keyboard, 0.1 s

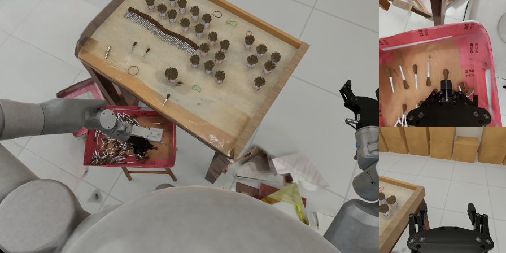R 438 593 297, 26 27 93, 96 -1 -27, 69. L -148 932 235, 46 88 -9, -18 -1 -98, 2. Camera 791, 0 95 32, 100 0 0

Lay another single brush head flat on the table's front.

L> f1 x2
